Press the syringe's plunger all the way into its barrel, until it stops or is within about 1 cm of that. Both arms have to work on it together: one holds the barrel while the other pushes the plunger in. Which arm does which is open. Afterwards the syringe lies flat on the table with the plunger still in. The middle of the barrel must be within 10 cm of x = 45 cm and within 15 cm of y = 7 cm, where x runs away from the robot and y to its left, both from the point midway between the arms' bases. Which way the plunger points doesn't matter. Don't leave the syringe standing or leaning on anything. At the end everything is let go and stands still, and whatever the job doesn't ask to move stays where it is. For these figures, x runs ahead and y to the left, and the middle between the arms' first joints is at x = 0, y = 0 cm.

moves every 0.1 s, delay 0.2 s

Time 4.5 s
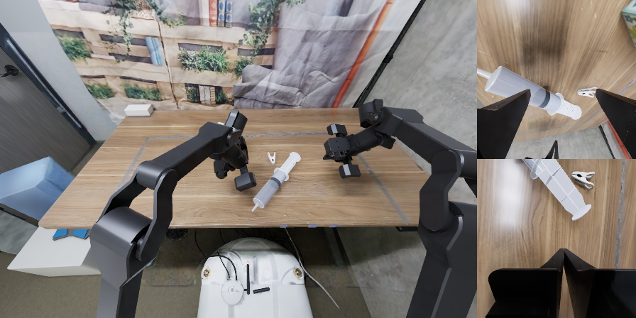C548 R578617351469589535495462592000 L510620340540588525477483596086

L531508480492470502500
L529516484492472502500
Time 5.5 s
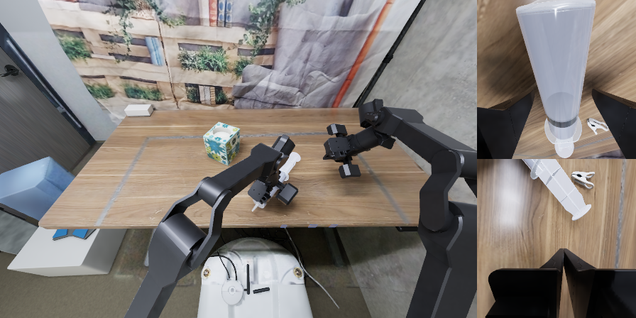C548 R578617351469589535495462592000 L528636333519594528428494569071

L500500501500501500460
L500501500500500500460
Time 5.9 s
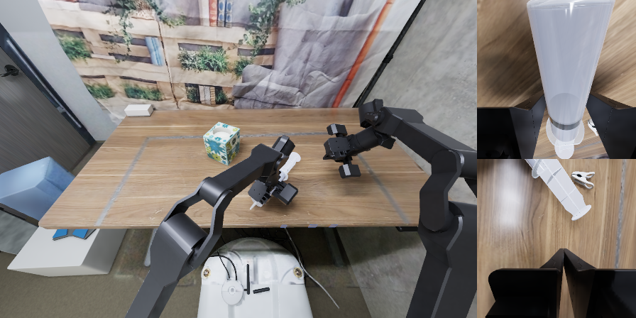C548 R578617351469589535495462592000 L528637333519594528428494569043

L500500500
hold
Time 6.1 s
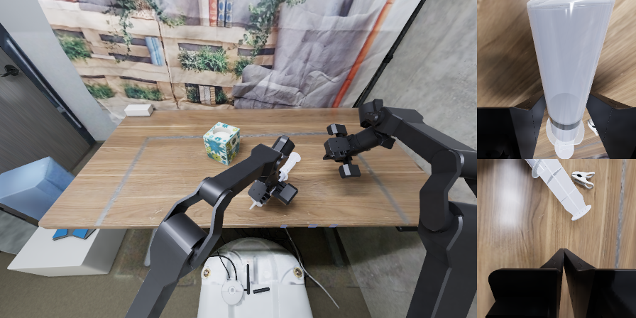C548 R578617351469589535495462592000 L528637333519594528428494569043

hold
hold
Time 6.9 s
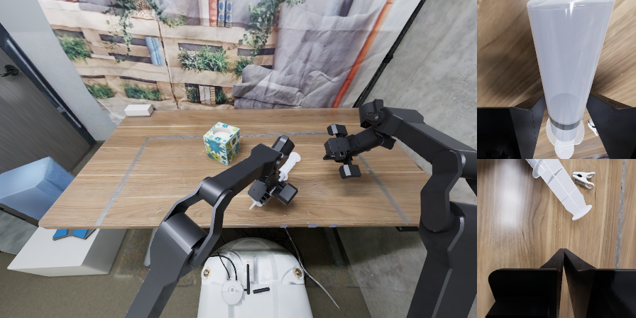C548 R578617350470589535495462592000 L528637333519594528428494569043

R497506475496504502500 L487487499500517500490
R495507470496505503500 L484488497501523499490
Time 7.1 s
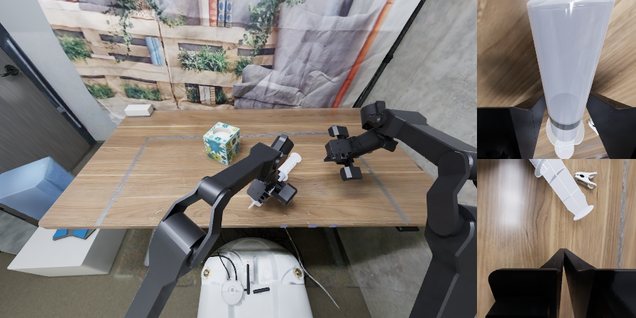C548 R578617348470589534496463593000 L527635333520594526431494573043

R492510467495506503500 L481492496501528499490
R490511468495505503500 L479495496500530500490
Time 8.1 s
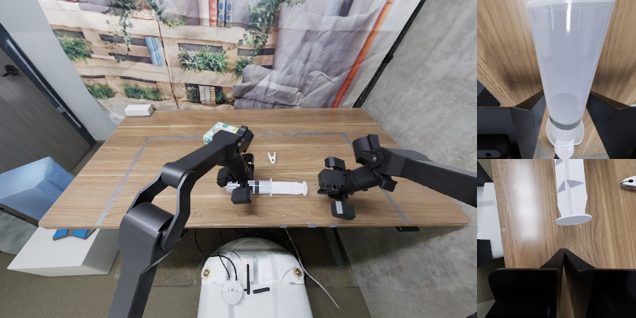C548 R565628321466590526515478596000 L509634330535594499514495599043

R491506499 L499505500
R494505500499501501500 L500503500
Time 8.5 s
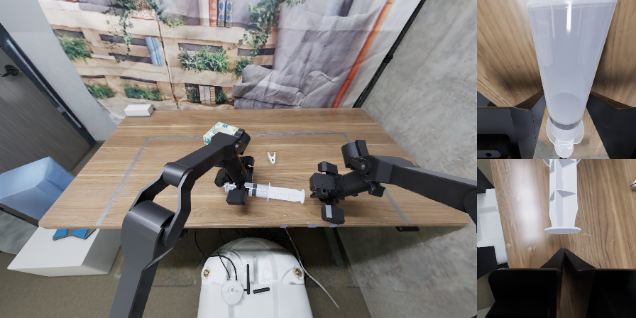C548 R560631319466591525519480596000 L508637329535593496523495597043

hold
hold
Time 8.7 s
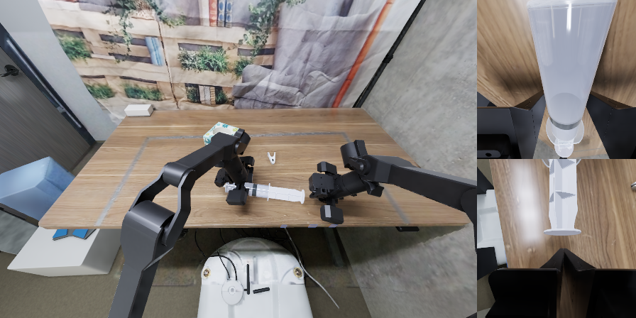C548 R560631319466591525519481596000 L508637329535593497523495597043

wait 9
R497501500
R495501501499500499500
R489503502
R486503503
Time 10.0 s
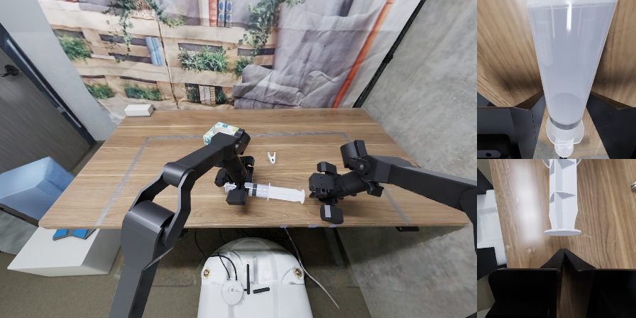C548 R560632320465591525519481596000 L508637330536593497523495597043

R480502504
R478502504
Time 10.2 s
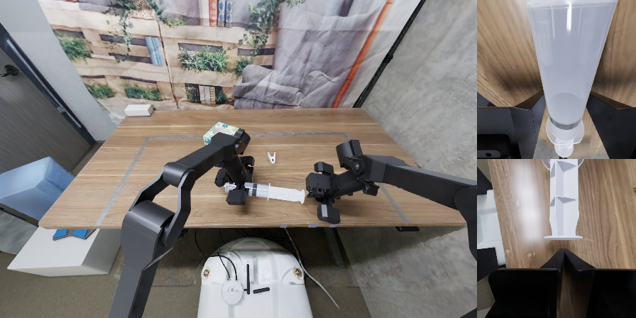C548 R557632320466591524519482596000 L508637330536593497523495597043

R475501505
R475501505
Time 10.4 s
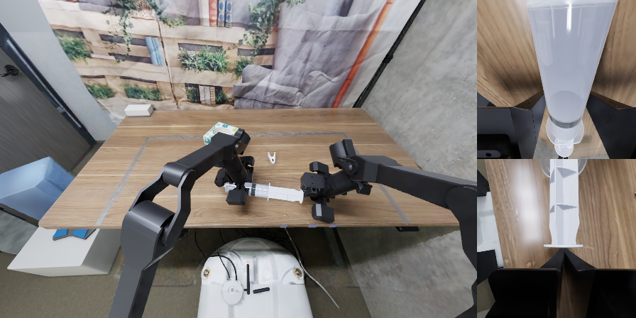C548 R554632321466591524519482596000 L508637330536593497523495597043

R475501505
R475501505
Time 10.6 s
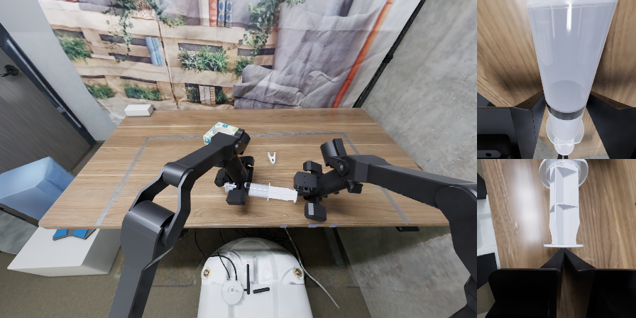C548 R549633322467591524519482596000 L507637330536593497523495597043

R476501505
R476501504
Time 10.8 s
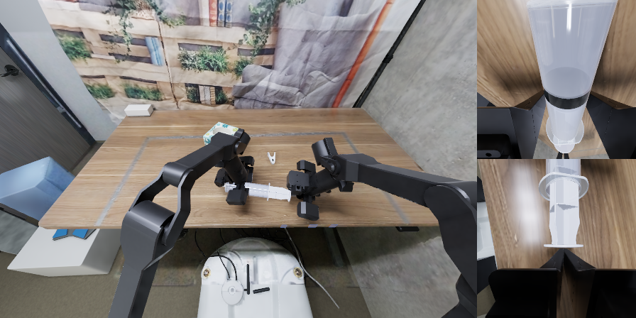C548 R544633323467591524519482596000 L507637330536593497523495597043

R480501504
R481501503
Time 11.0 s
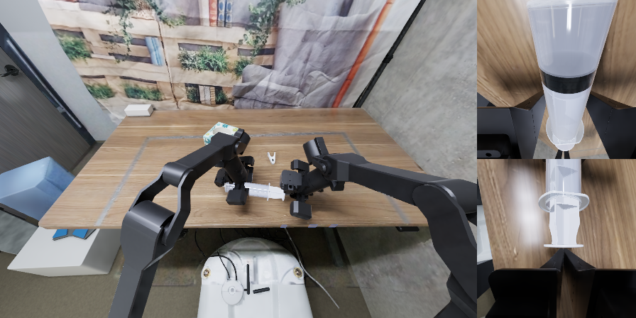C548 R539633324467591524519482596000 L507637330536593497523495597043

R486500503
R488500503
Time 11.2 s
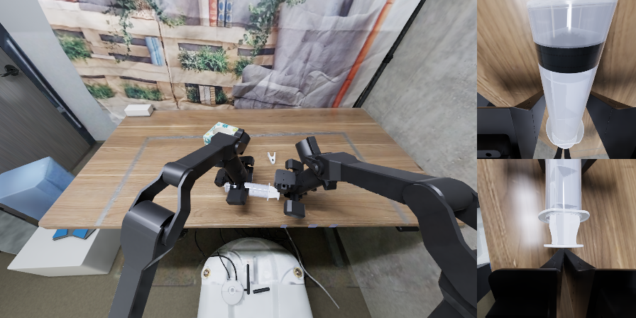C548 R535633324467591524519482596000 L507637330536593497523495597043

R492501501
R495500501
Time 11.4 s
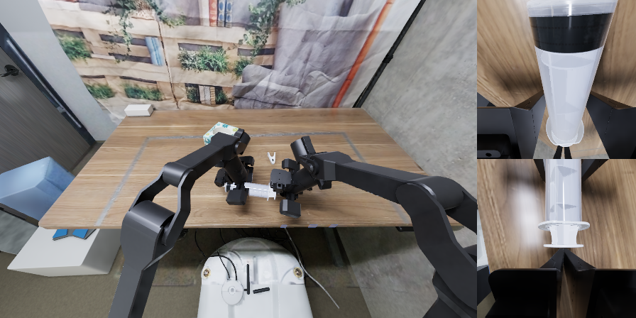C548 R532633325467591524519482596000 L507637330536593497523495597043

R497500501
R498501500
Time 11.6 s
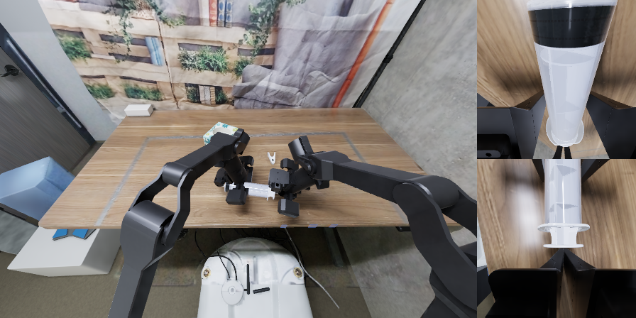C548 R532633325468592524520481596000 L507637330535594497523494597043

R497501499
R497501499
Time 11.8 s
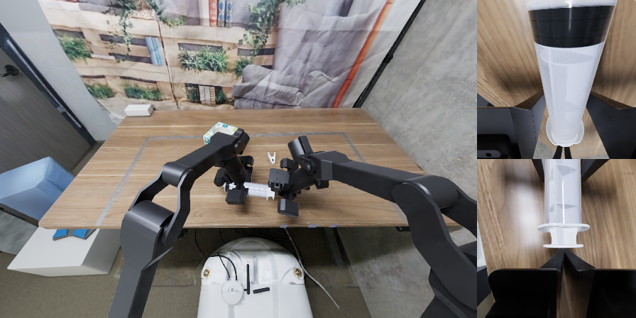C548 R531634326468592524520481596000 L507637330535594497522494597043

R498500500
R498501499 L502500499
R498501499
R497501499
R498501499
R501500499 L501500499500500500523
R504499498 L501500499499500500523
R510492497 L500499499499500500540
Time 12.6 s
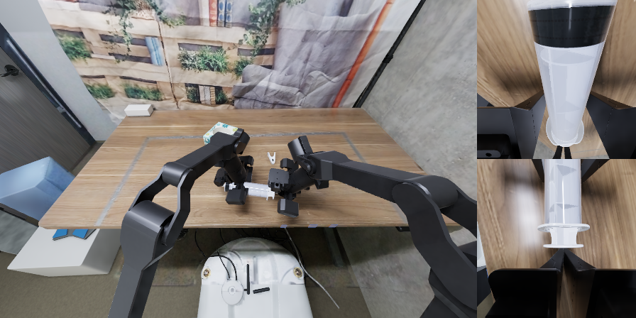C548 R531634326468591524520481596000 L507637330535594497522494597043

R516485497 L498498500500500500525
R515477498501500501540 L494489501502499500510
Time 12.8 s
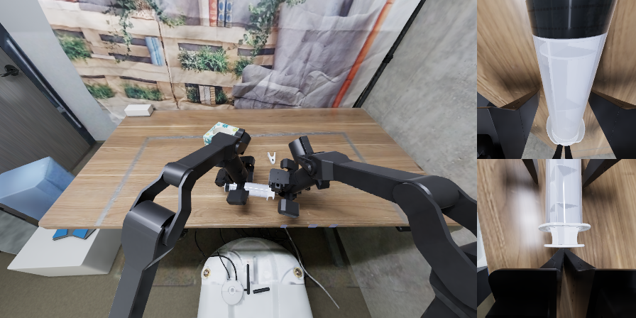C548 R532633325467591524519482596000 L508637329536593496523495597069

R511473498500500500540 L492482500
R507470499500499500540 L488471501503500500500
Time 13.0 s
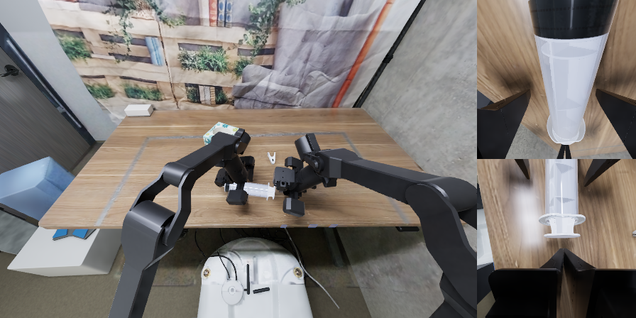C548 R535630325467591524519482596004 L508636329536593496523495597086

R506469499500500500540 L485464502503500500500
R505472499500500500538 L485465501504500500500
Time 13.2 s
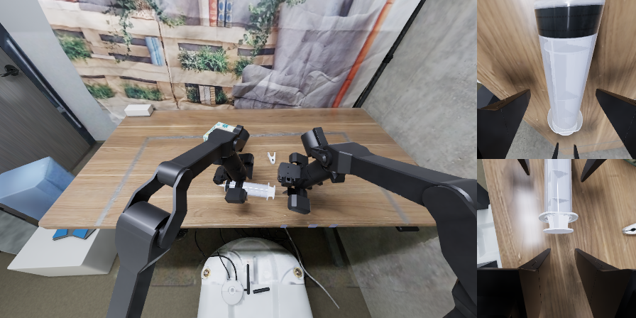C548 R537624324466591524519482596039 L506631329536593498523493597086

R503474499500500500526 L486467500503499500500
R502481499500500500505 L489478500
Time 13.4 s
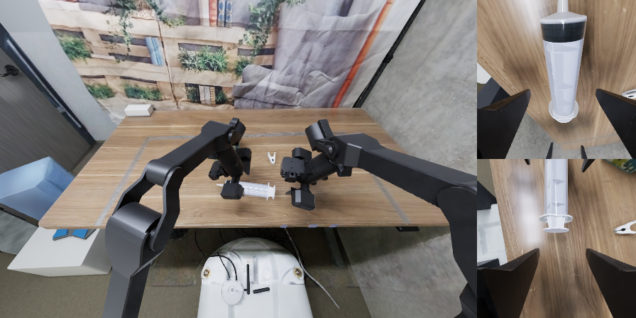C548 R538618324466591524519482596070 L504624330536593500523491597086

R500488499 L493485500501500500500
R500495500 L496493500
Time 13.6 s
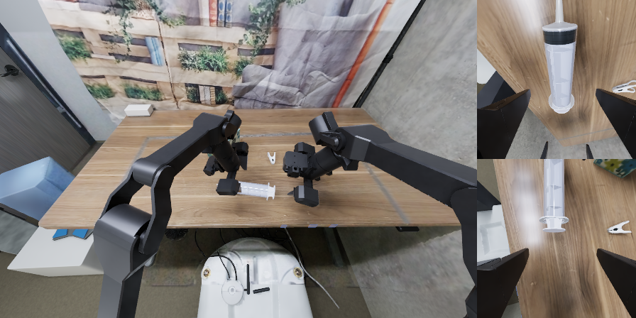C548 R539613324466591524519482596087 L501618330536593502523489597086

L497497500
hold
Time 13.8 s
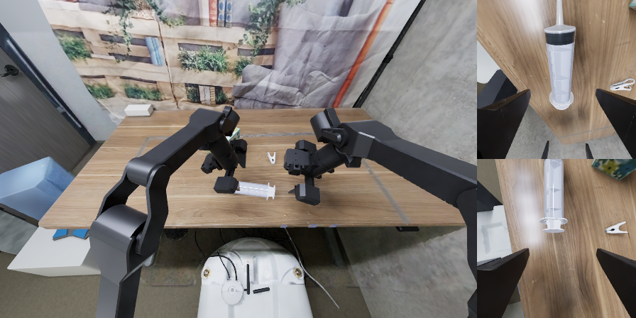C548 R539611324466591524519482596086 L500616329537593502523489597086

hold
hold
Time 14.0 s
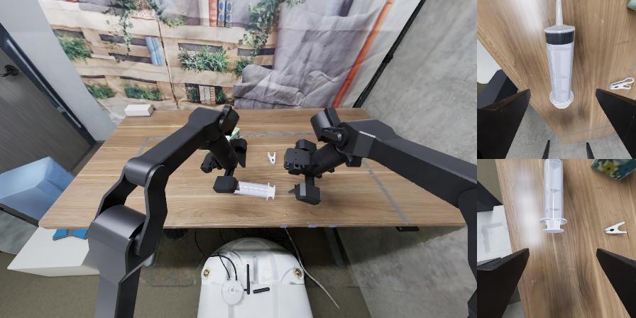C548 R539611324466591524519482596086 L500616329537593502523488597086

hold
hold
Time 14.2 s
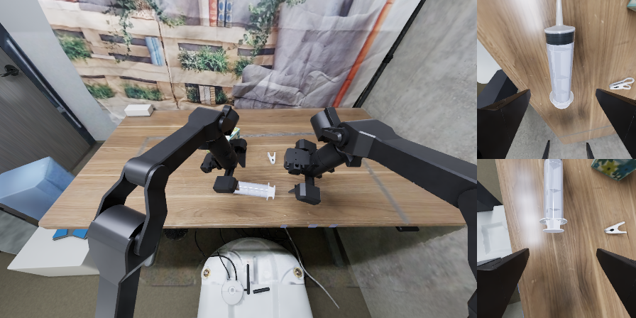C548 R539611324466591524519482596086 L500616329537593502523489597086

hold
hold
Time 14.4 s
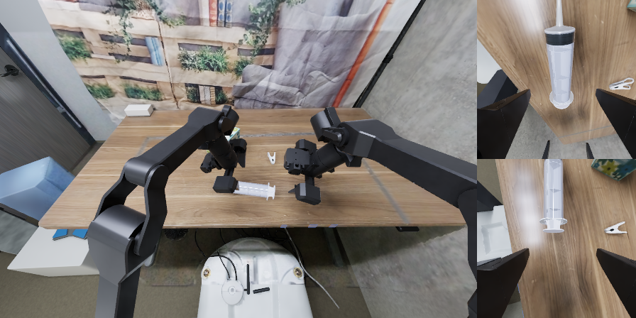C548 R539611324466591524519482596086 L500616329536593502523489597086

hold
hold
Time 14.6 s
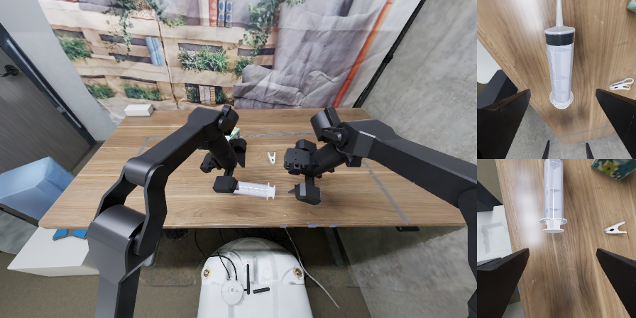C548 R539611324466591524519482596086 L500616329536593502523489597086

hold
hold
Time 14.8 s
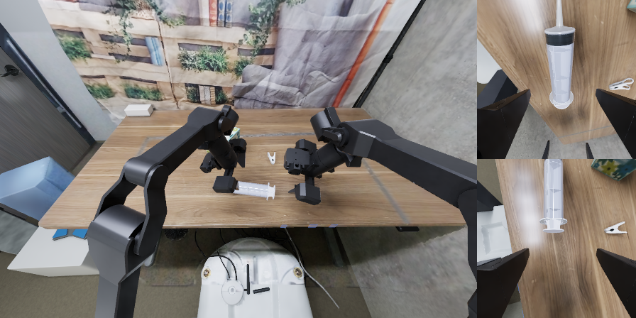C548 R539611324466591524519482596086 L500616329536593502523489597086

hold
hold
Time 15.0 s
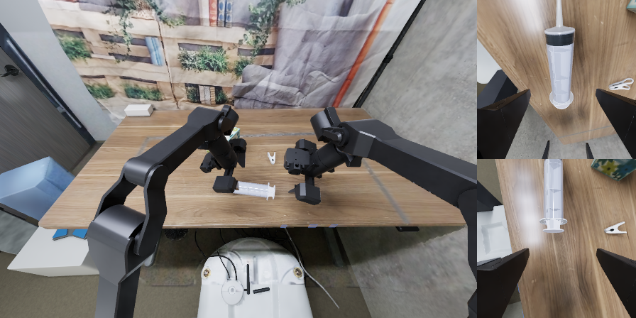C548 R539611324466591524519482596086 L500615329536593502523489597086

done
